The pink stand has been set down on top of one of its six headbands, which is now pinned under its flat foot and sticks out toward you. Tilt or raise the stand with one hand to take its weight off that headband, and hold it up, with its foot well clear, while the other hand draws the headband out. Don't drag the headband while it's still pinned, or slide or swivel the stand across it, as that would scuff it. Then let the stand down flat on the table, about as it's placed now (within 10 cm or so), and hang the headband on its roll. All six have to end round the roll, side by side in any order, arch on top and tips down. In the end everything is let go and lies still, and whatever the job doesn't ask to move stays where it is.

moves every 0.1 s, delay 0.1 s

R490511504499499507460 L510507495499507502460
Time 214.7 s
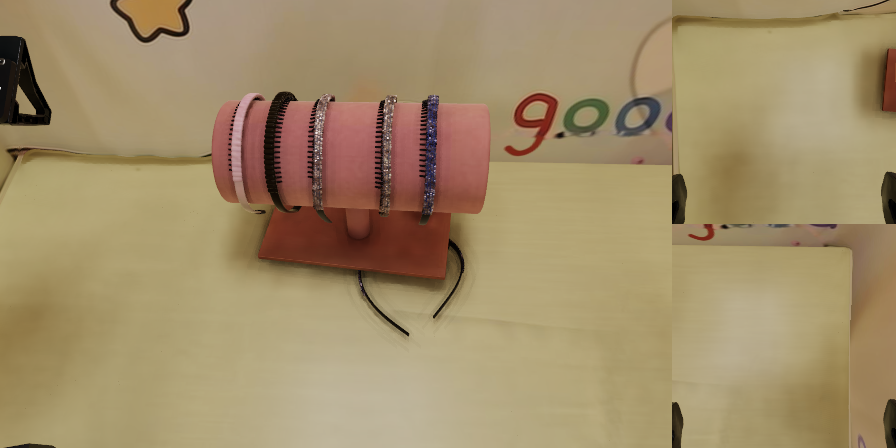C553 R598571330502588547600499496098 L421573337504589546600499494098

R480522507498499515460 L520515490499514503460
R479523507498499516460 L520514490499514504460
R473523510499499520460 L522512489501517505472
R469522513500499522460 L524510491503519505481
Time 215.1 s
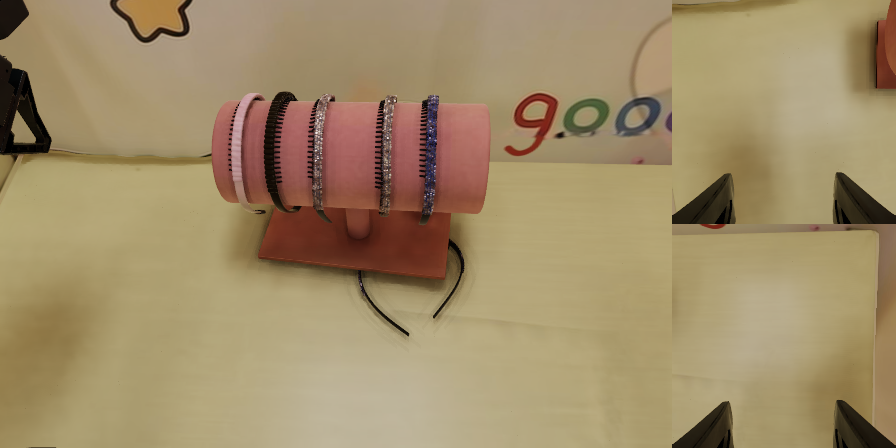C553 R595578331494590544600509496040 L426579334507591541599500483044

R473518511500498519469 L520510492502516504494
R470519512500498521484 L521511492502517505500
R468521514501498524500 L522512492502519505500
R472518510500498520500 L519510493502516504500
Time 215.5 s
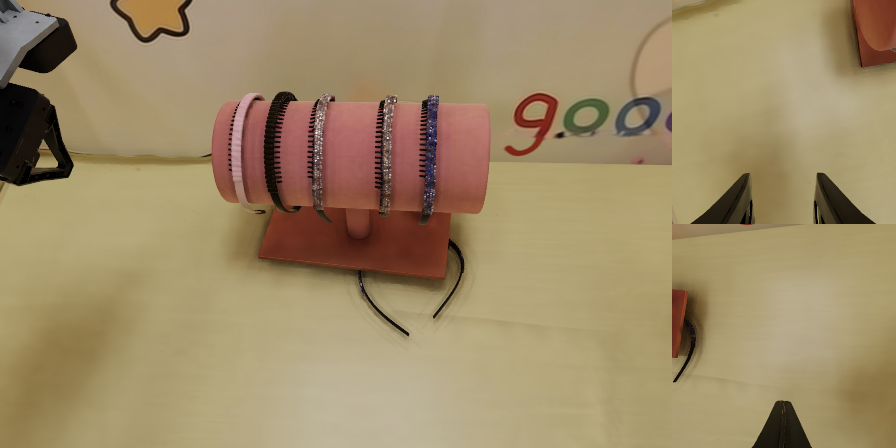C553 R588586333478588542596526496000 L433583331510592539594504466032

R470519511500498522500 L519510492502517504500
R467519514501498524500 L521512492502518505500
R472516511500498521500 L519510493501516504500
R470518512499498523500 L520511491501517504500
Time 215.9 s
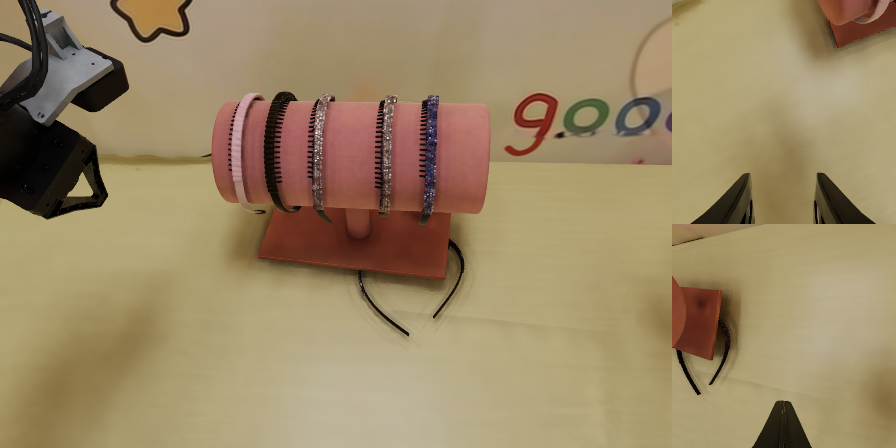C553 R581594336461583540590544496000 L441588328514593535585507449032

R468518514500498525500 L521512491502518505500
R473514510500498521500 L517511492502515504500
R471516510500498522500 L520511491501517504500
R469516513501498524500 L521512492501518504500
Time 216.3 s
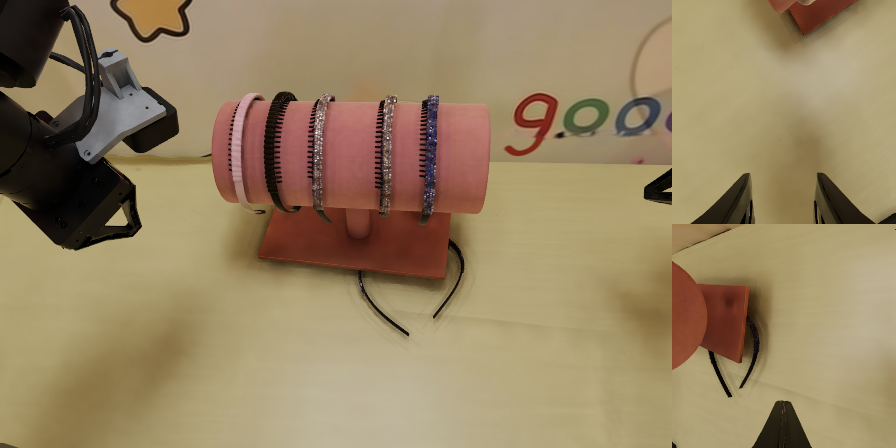C553 R574603339445574538579561494000 L447593324515594531574510433032

R472513510501497521500 L517510493501515504500
R471516511499497523500 L520512492501516504500
R469515514501498525500 L521513492501518504500
R473511510501498521500 L518512493501515503500
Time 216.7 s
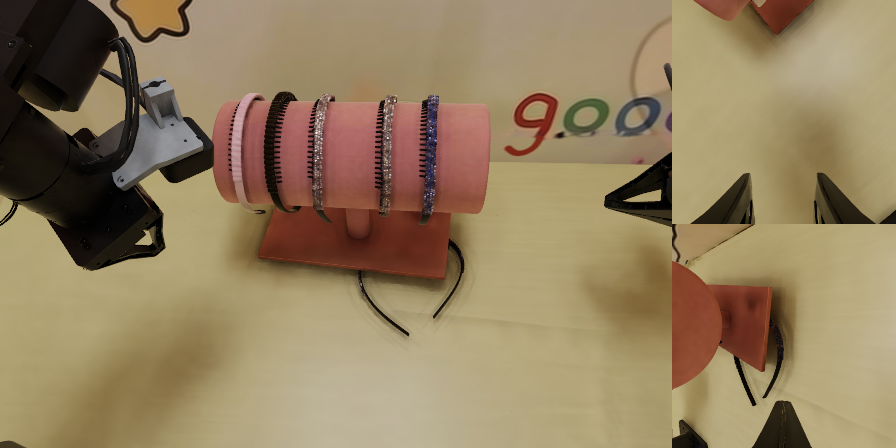C553 R568610341433565537568573493000 L453597322516595528562512422032

R470513510500498523500 L520513493500516503500
R469511514501498524500 L522515493500518504500
R473508511501497521500 L519513494500515504500
R470510512500497523500 L521516494499517504500
